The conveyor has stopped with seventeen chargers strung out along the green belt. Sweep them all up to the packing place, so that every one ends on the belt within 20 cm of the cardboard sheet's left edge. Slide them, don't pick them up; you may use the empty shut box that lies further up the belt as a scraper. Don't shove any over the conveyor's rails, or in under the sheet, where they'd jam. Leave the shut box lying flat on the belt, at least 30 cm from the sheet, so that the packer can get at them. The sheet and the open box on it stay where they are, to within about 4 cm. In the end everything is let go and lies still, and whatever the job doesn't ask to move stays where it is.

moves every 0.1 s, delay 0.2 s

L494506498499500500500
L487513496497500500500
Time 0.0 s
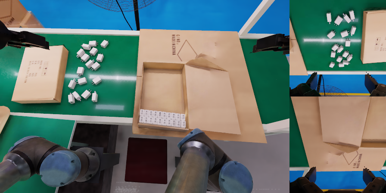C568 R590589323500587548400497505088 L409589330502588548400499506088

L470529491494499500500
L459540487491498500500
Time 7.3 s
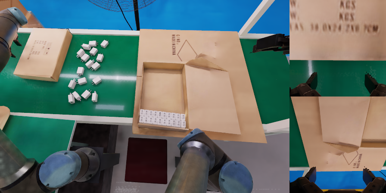C568 R590589323500587548400497505088 L292680400483599500495499400088

L516507500
L520500500
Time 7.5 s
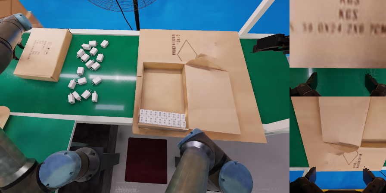C568 R590589323500587548400497505088 L292687400482598501495500400088

L530494498
L538495497500499500500
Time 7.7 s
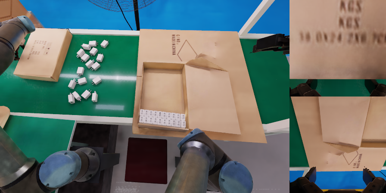C568 R590589323500587548400497505088 L294689399482598500495499400088

L545497497
L545497499
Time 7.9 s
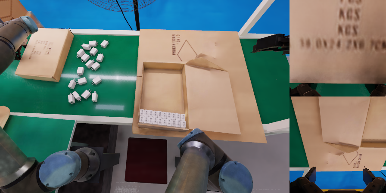C568 R590589323500587548400497505088 L299689399482598500495499400088

L546497499
L546496499
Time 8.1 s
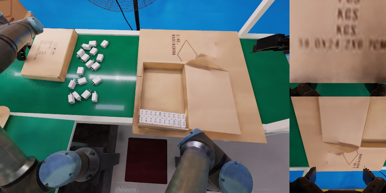C568 R590589323500587548400497505088 L307689398483598500496499400088

L546497499
L546497499
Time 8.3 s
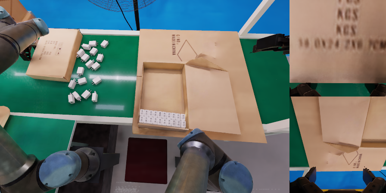C568 R590589323500587548400497505088 L317689397483598500496499400088

L546497499
L547497499
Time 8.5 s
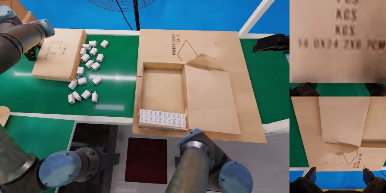C568 R590589323500587548400497505088 L324688397483598500496499400088

L546498499
L546498499
